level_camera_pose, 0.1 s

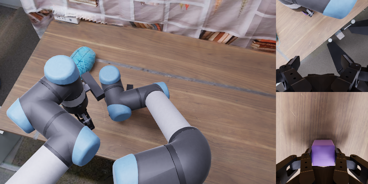R -100 1105 527, 0 100 0, -10 0 -99, 39. L -185 826 365, -1 100 0, 58 1 -81, 85. Camera 1132, 0 87 49, 100 0 0
R475776382500600500490500401039 L454707341499600500558501419085

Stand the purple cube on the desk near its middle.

R475773382500600500490500401000
